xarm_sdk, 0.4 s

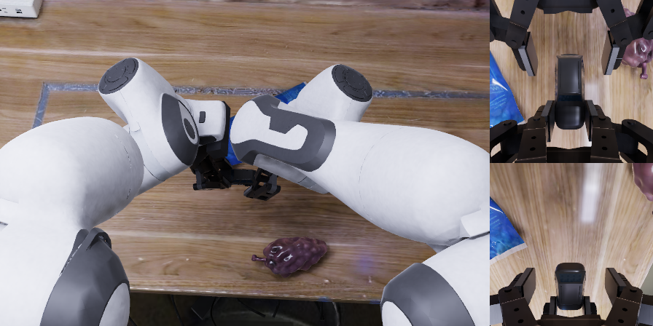R 479 23 152, -1 42 -91, -100 0 1, 64. L 479 76 154, 0 -42 -91, -100 1 0, 27. Camera -17 18 1144, 46 2 -89, 4 -100 0
right.set_servo_cartesian([479.2, 23.0, 152.4, 179.6, 25.0, -90.1])
right.set_gripper_position(637)
left.set_servo_cartesian([479.4, 76.3, 154.3, -180.0, -25.0, -90.4])
left.set_gripper_position(274)

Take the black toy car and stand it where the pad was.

right.set_servo_cartesian([478.8, -5.4, 168.4, 179.6, 25.0, -90.1])
right.set_gripper_position(633)
left.set_servo_cartesian([481.3, 128.0, 139.5, -180.3, -24.9, -90.0])
left.set_gripper_position(0)
